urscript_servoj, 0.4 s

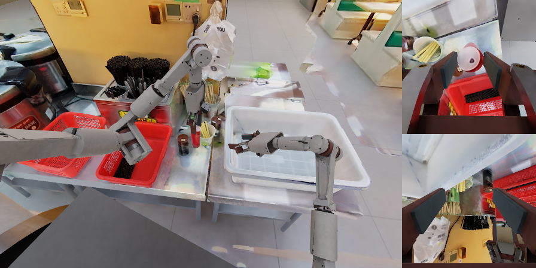R joints 131 -110 -95 -71 26 81 133, 625 114 229, 32 69 -65, -91 42 0, 67. L joints -134 -84 125 -100 -36 130 39, 588 277 271, -1 0 -100, -100 -3 1, 40. Torso joints 632. Base. Head 26 47. Camera 107 27 804, 62 30 -73, 43 -90 1
servoj([2.2933, -1.9140, -1.6609, -1.2420, 0.4518, 1.4223, 2.3140]) # right
rq_move(36) # right
servoj([-2.3332, -1.4720, 2.1764, -1.7409, -0.6370, 2.2724, 0.6847]) # left
rq_move(125) # left
set_torso([0.632])
set_base([0.000, 0.000, 0.0000])
set_head([0.4484, 0.8194])

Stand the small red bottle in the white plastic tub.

servoj([2.3816, -1.9567, -1.7921, -1.0551, 0.4732, 1.2659, 2.4087]) # right
rq_move(41) # right
servoj([-2.4795, -1.5038, 2.1907, -1.4303, -0.6217, 2.1303, 0.8043]) # left
rq_move(255) # left
